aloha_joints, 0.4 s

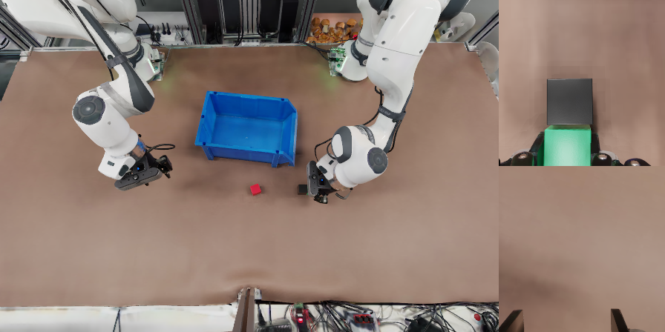R joints -4 18 24 -116 -12 143 7, 603 -306 176, 16 6 -99, 36 -93 0, 70. L joints -25 39 4 -105 -34 147 97, 605 266 22, -2 -26 -97, -100 3 1, 34. Camera 829 27 939, -34 -2 -94, 0 100 -2
[-0.444, 0.672, 0.064, -1.826, -0.588, 2.565, 1.701, 0.40, -0.068, 0.310, 0.416, -2.028, -0.204, 2.489, 0.121, 0.82]

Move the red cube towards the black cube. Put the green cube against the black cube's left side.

[-0.445, 0.664, 0.066, -1.833, -0.586, 2.564, 1.702, 0.00, -0.066, 0.317, 0.415, -2.014, -0.203, 2.482, 0.118, 0.83]
